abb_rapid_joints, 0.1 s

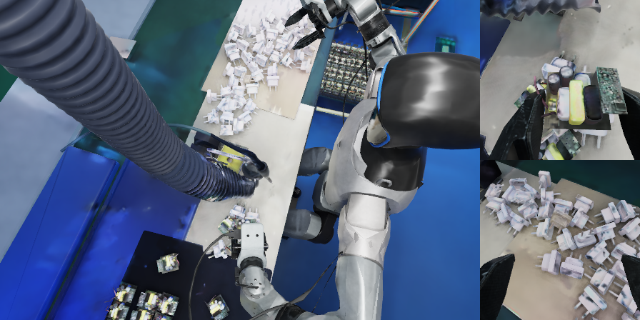R joints 8 -57 -49 1 18 42 82, 224 -354 173, 69 41 -59, 46 -88 -7, 82. L joints 12 112 -35 -12 -55 -33 -33, 189 193 88, 28 -68 -67, -94 -33 -6, 49. Camera 194 236 758, 10 -30 -95, -95 -30 0
T_ROB_R: MoveAbsJ [8.4,-56.9,-49.2,1.1,17.6,42.4,81.8], vmax, fine, tool0;
T_ROB_R: g_MoveTo 82.2;
T_ROB_L: MoveAbsJ [12.0,112.1,-35.4,-12.0,-54.8,-32.8,-33.3], vmax, fine, tool0;
T_ROB_L: g_MoveTo 48.9;

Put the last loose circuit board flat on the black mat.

T_ROB_L: MoveAbsJ [12.2,113.2,-37.7,-4.1,-59.9,-37.2,-37.0], vmax, fine, tool0;
T_ROB_L: g_MoveTo 6.4;
